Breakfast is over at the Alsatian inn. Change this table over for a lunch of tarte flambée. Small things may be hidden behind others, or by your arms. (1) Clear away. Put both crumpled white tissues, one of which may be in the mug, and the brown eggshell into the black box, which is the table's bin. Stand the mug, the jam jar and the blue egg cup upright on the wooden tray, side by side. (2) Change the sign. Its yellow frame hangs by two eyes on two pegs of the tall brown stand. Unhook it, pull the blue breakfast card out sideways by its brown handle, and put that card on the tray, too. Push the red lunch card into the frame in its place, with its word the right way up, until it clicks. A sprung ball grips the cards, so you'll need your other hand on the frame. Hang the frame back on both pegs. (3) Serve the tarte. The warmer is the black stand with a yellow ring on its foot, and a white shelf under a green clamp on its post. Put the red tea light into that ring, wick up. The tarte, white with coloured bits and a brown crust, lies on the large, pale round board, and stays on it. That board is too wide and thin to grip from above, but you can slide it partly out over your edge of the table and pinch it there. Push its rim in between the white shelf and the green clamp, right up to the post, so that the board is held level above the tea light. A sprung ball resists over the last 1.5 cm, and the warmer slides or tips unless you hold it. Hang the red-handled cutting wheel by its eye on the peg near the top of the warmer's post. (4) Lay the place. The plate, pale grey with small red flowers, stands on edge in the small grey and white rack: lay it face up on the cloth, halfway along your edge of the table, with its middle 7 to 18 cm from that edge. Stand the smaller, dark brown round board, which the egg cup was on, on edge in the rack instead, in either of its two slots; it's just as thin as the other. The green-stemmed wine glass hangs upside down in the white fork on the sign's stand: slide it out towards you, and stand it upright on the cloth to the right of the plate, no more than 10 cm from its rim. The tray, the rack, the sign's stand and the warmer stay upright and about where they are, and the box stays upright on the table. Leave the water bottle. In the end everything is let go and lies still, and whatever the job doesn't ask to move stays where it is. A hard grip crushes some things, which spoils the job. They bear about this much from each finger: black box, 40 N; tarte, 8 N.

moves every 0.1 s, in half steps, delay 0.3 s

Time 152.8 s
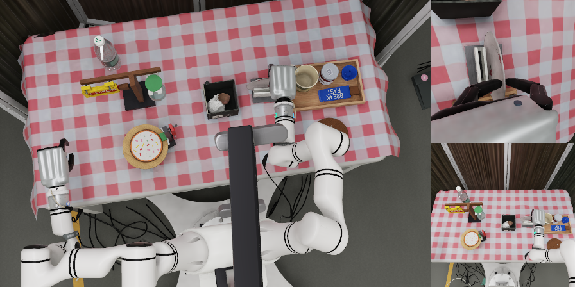C580 R539923381481594530496469595004e571845316 L385900316517581556478448583025e387833236

R500470502
R499448506
R499434508
R499432508
R499436508
R499460506
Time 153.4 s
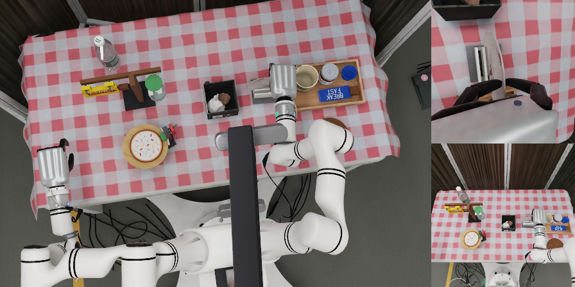C580 R539916381480594528496471596004e573839317 L385900316517581556478448583025e387833236

R501482506
R500494502
R500494502
R501494504
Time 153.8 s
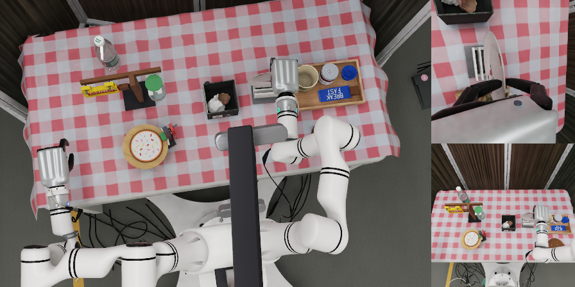C580 R539909381480594529496470595004e575832318 L385900316517581556478448583025e387833236

R501494504
R500494502
R500496502
hold
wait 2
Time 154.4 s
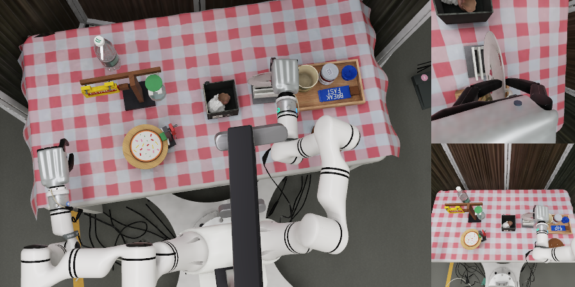C580 R539908381480594529496470595004e574832318 L385900316517581556478448583025e387833236

R486488473489508504500
R471476445478516511500
R450464421470520520500
R448462410466524523500
R447478416461524528500
R449496427460524532500
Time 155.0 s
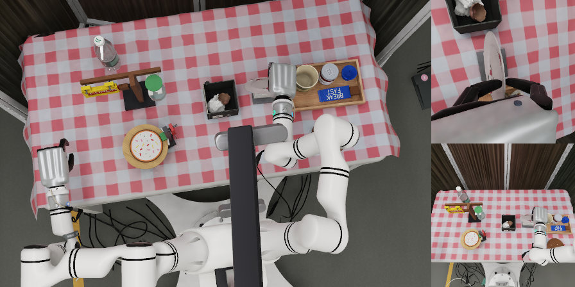C580 R535905372477596518508483598004e573826318 L385900316517581556478448583025e387833236

R453518442460526532500
R453532450460526534500
R450538455455526527500
R445544453450524520500
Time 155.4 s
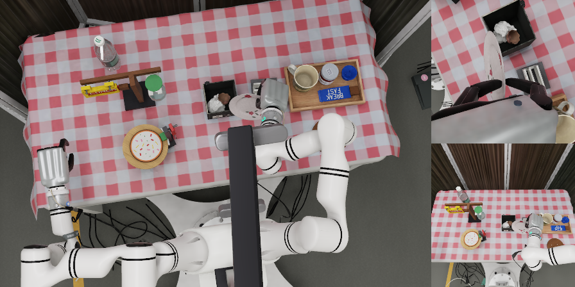C580 R526903358461592500525511596004e571821318 L385900316517581556478448583025e387833236

R430538454448518510500
R427536452446512497500
R431554450447516500500
R444578444449520504500
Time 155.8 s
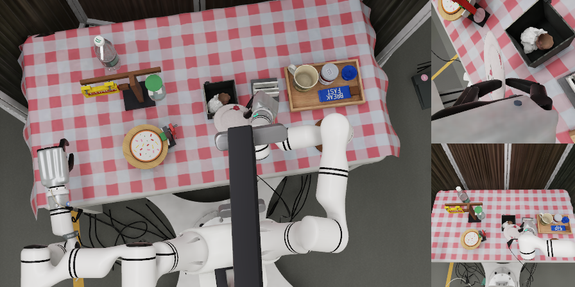C580 R516912346446580475538550578004e568825318 L385900316517581556478448583025e387833236

R463594441454520507500
R469596444460520510500
R482590459470516507500
R488582472481512505500
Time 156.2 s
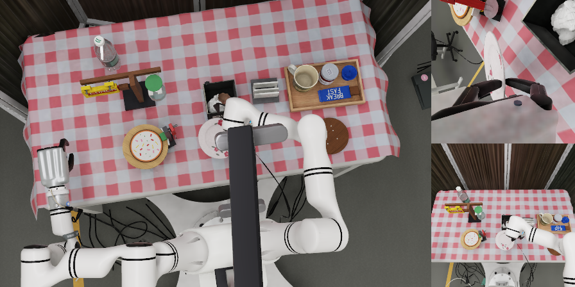C580 R505923338443569456544571555004e556833318 L385900316517581556478448583025e387833236

R492566485491506503500
R495554491
R499530496
R499512496
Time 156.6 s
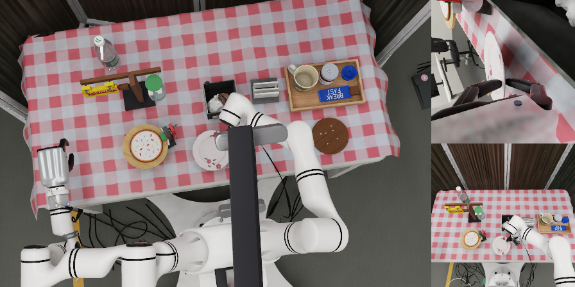C580 R502940331436558450545581537004e551846315 L385900316517581556478448583025e387833236

R498504498
R499504496
R497502495
R497502495
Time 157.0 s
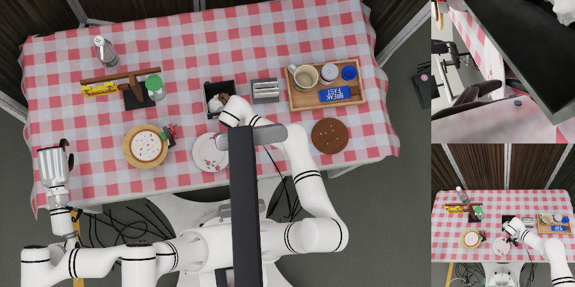C580 R502945331435558450545582536004e549849313 L385900316517581556478448583025e387833236

R498502498
hold
hold
hold
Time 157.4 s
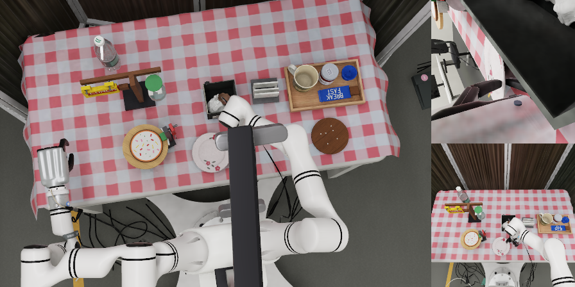C580 R502945330435558450545582536004e549849313 L385900316517581556478448583025e387833236

R500500498500500500524
R500500498500500500524
R500500500500500500513
R502500502500500500505
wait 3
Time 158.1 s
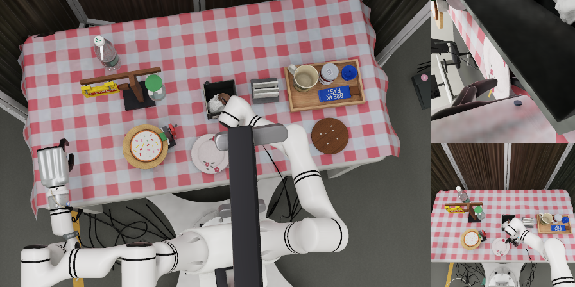C580 R502945330435557450545582536017e549850313 L385900316517581556478448583025e387833236

R511500508
R521498518
R530482525
R532468527
R523454520
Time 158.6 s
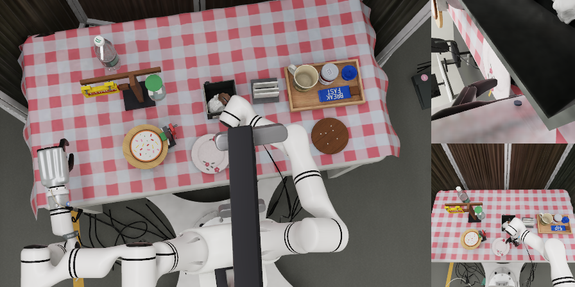C580 R503945331436557449544582536017e551849314 L385900316517581556478448583025e387833236

R513444510
R503464505
R504488503
hold
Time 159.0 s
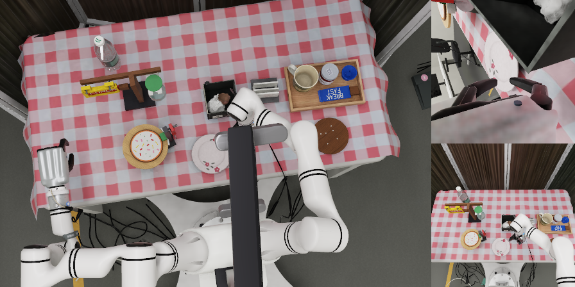C580 R508937335435557450544582536017e555846316 L385900316517581556478448583025e387833236

hold
hold
hold
R529502507518496491540
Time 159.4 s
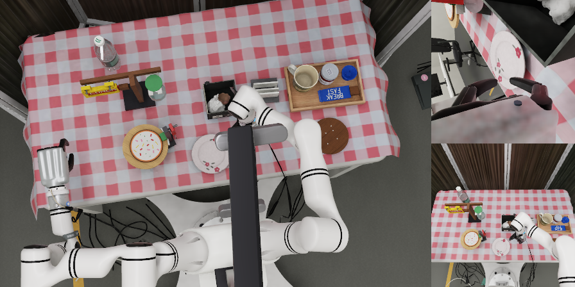C580 R508935335435557450544582536017e557844317 L385900316517581556478448583025e387833236

R555506511537492482540
R583506511551482474540
R597506512556478469540
R618502511552472466534
R626498510546468467517
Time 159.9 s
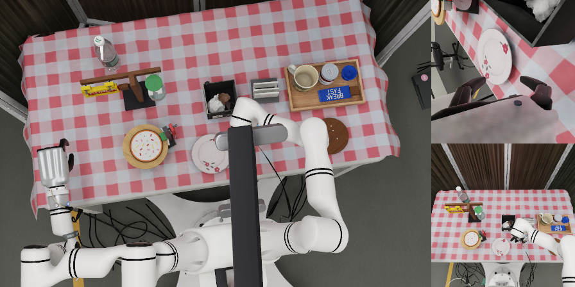C580 R515936338441571461551569551058e561842317 L385900316517581556478448583025e387833236

R634496514538462468507
R634496512529458468500
R636500510521454473500
R638506508512448476500
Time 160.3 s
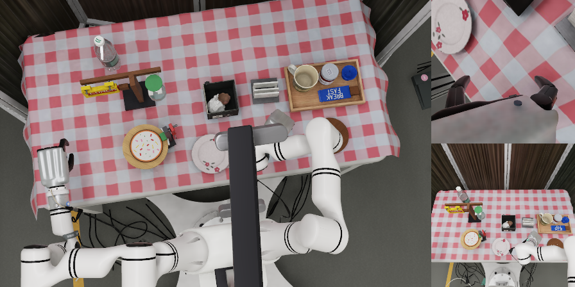C580 R542936342468594486547529584096e571841317 L385900316517581556478448583025e387833236

R639508504502446478500
R640506500493446481500
R632508499488452484500
R626510500486458486500
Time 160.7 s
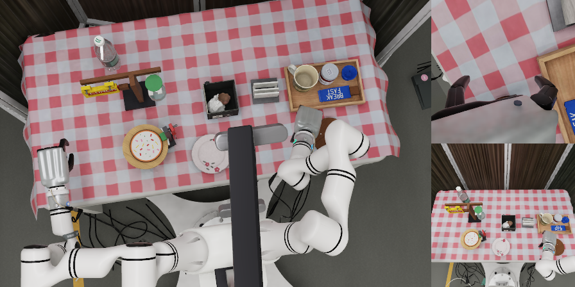C580 R566936345487599490520513597096e585837314 L385900316517581556478448583025e387833236

R583530501491474491500
R549548500495488493500
R509538495496494499500
R501514496
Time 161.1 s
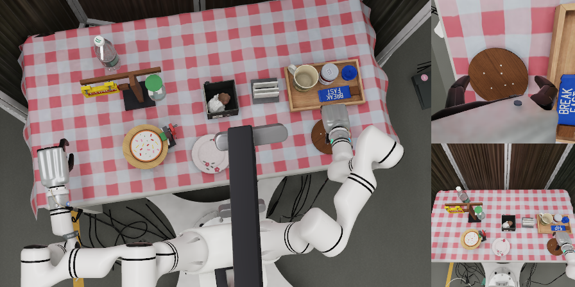C580 R592939346503598481489519598096e600827307 L385900316517581556478448583025e387833236

hold
hold
hold
R498510502
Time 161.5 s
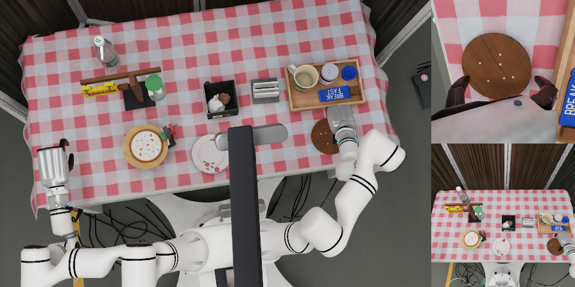C580 R593944345503598479486521597096e602830306 L385900316517581556478448583025e387833236

R498520502
R496522499
R496518499
R498512498
R499510492
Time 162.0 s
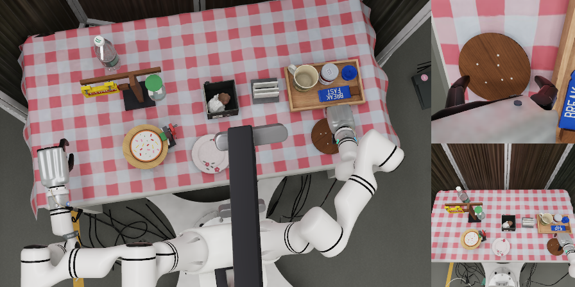C580 R593946345503598480486521597096e602832306 L385900316517581556478448583025e387833236

R501506484
R502504478
R503504470
R503502466
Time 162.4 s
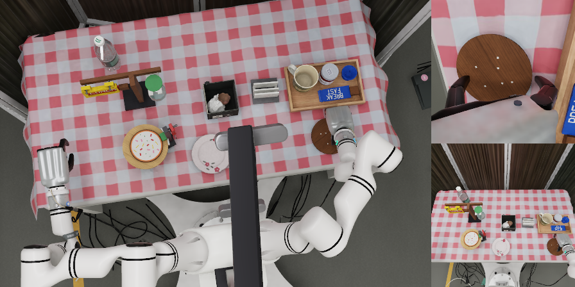C580 R593948345503598480486520597096e602834305 L385900316517581556478448583025e387833236

R504502464
R506502462
R506504462
R506504462
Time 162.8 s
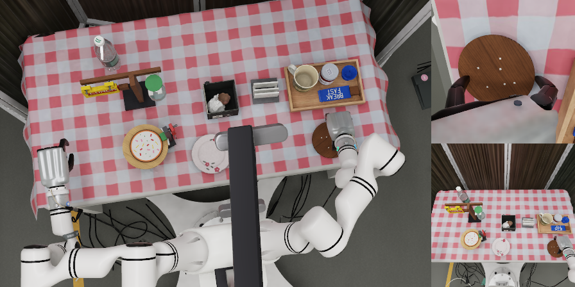C580 R594948340503598480486520597097e604835304 L385900316517581556478448583025e387833236

R506502462
R506502462
R506502464
R506502464
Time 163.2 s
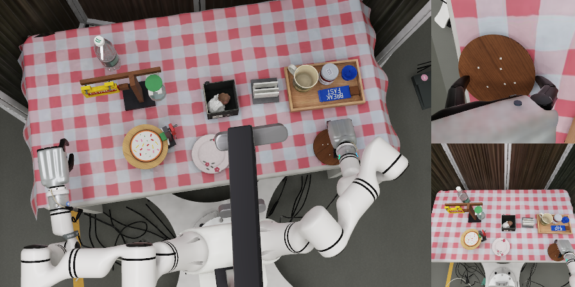C580 R595948333503598480486520597097e606837301 L385900316517581556478448583025e387833236

R505502468
R505502470
R501504482
R499504492
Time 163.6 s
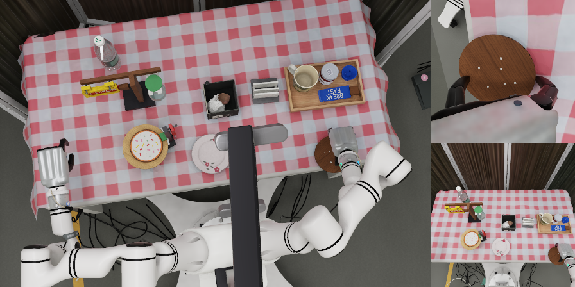C580 R596948327503598480486520597097e608838299 L385900316517581556478448583025e387833236

R499502496
R499502496
R499502496
R499502496
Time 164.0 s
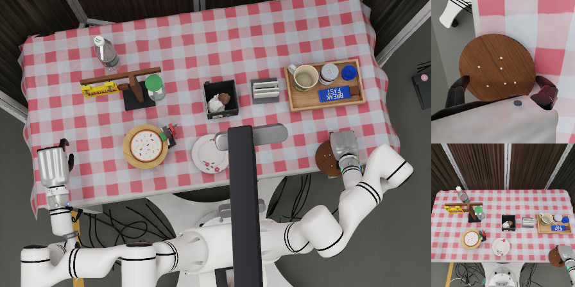C580 R597948325503598480486520597097e609838298 L385900316517581556478448583025e387833236

R499502496
R499502496
R499502496
R499502496
R498502498
hold
R497498504
R496494510
R496480510
R496468510
R500436510500508502500
R503412507495516505500
R502416498486536512500
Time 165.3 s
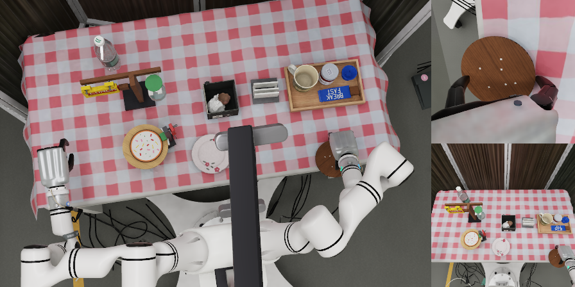C580 R596946324503597478486523596097e609835299 L385900316517581556478448583025e387833236

R500430490477554519500
R498446486476558524500
R502456490478558525500
R506466489480558525500
